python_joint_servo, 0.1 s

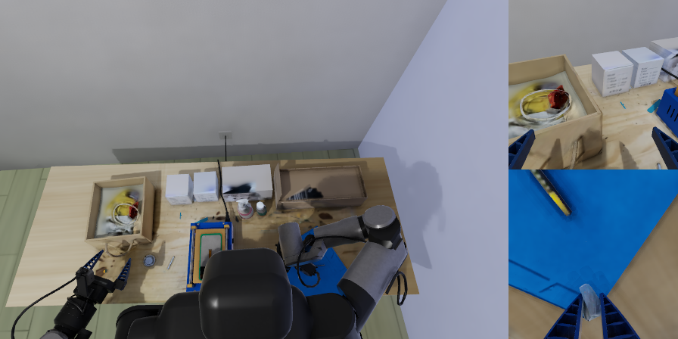R joints -75 -64 98 -133 121 -66 -52, 214 -162 49, 0 0 -100, -84 54 0, 14. L joints 29 14 54 -108 -69 -75 -14, 242 421 196, 91 -34 -25, -34 -94 3, 101. Camera 32 -46 1205, 45 -3 -89, -7 -100 -1
right.servo_j([-1.303, -1.119, 1.711, -2.320, 2.117, -1.159, -0.907])
right.gripper.move(0.014)
left.servo_j([0.503, 0.250, 0.950, -1.886, -1.209, -1.310, -0.238])
left.gripper.move(0.101)

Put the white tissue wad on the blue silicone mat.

right.servo_j([-1.283, -1.195, 1.701, -2.268, 2.082, -1.107, -0.936])
right.gripper.move(0.007)
